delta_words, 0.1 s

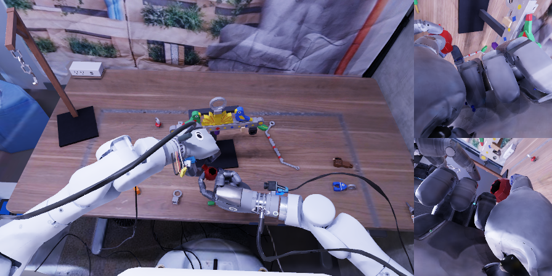R 15 676 362, -40 9 91, 90 21 37, 36, tips -51 -142 240, -49 -189 241, -19 -135 143, 4 -133 146, 21 -137 140. L -8 637 355, -15 97 20, 55 -9 83, 11, tips -75 156 213, -77 177 215, -35 141 113, -14 141 110, 7 145 107. Camera 881, 0 81 58, 100 0 0

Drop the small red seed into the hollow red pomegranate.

R left 4 up 3 near 3 tipaway 1 ccw 1 tipright 2 close 36t500500500i500500500m500500500r500500500 L right 8 down 4 near 1 cw 1 tipleft 1 close 11t500499500i500500500r500500500l500500500
